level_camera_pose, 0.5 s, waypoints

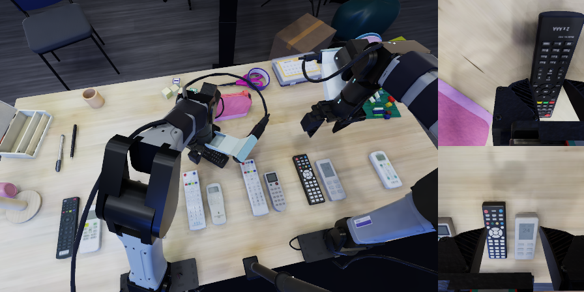R 307 533 294, 0 100 -1, 98 0 20, 74. L -48 641 274, 0 100 1, -55 1 -83, 52. Camera 661, 0 91 41, 100 0 0
R577633324500600499598500520074 L488660319500600501445501417052

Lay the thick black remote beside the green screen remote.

R576633324500600499598500520074 L482640316501600505468505405051
